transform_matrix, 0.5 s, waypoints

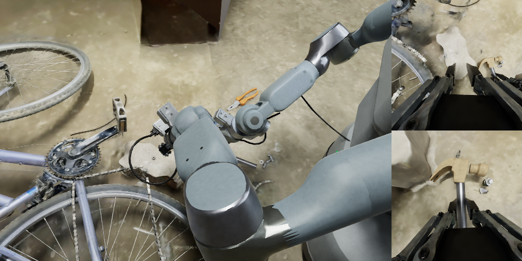R 457 -10 40, 43 1 -90, 3 -100 0, 22. L 552 152 214, 42 -14 -89, -31 -95 0, 25. Camera 247 559 1052, 24 -51 -83, -90 -43 0
right matrix: 0.903 0.026 0.428 0.457 0.024 -1.000 0.011 -0.010 0.428 0.001 -0.904 0.040; gripper: 0.022
left matrix: 0.849 -0.314 0.424 0.552 -0.282 -0.949 -0.138 0.152 0.446 -0.002 -0.895 0.214; gripper: 0.025

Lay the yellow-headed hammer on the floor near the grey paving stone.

right matrix: 0.905 0.035 0.423 0.452 0.031 -0.999 0.017 -0.006 0.423 -0.002 -0.906 0.021; gripper: 0.000
left matrix: 0.849 -0.315 0.424 0.553 -0.283 -0.949 -0.138 0.152 0.446 -0.003 -0.895 0.214; gripper: 0.026
